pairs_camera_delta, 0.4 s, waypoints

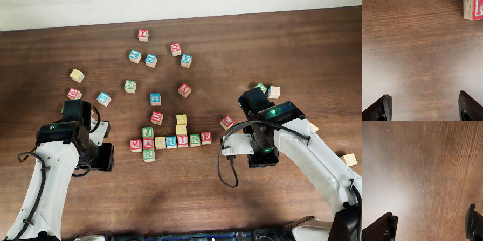R 200 88 818, 5 38 92, -8 -92 38, 64. L -217 115 814, 5 35 94, 100 2 -6, 60. Camera 902, -4 -34 -94

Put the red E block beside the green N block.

R: position x=+3 y=-5 z=-5 rotation rx=+2.0 ry=-0.1 rz=+0.0 grip=+1 | L: rotation rx=+0.0 ry=+0.1 rz=+0.0 grip=-1
